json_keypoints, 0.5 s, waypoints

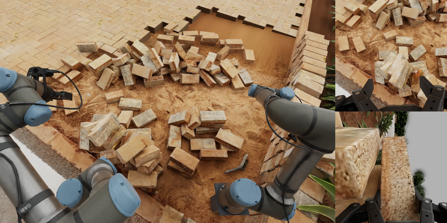R 239 -820 503, -87 -49 -5, -4 -3 100, 60. L 375 455 716, 49 -1 -87, 1 -100 2, 88. Camera -140 -28 1360, 57 -2 -82, -1 -100 1
{"right": {"points": [343.7, -761.0, 508.6, 240.9, -818.9, 462.8, 237.9, -821.3, 543.1]}, "left": {"points": [316.6, 456.3, 820.9, 375.2, 401.3, 716.8, 374.5, 508.8, 715.2]}}

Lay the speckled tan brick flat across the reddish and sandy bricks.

{"right": {"points": [343.4, -761.3, 496.4, 240.0, -819.8, 467.9, 238.3, -821.2, 513.5]}, "left": {"points": [316.6, 456.3, 821.0, 375.2, 401.3, 716.9, 374.5, 508.9, 715.2]}}
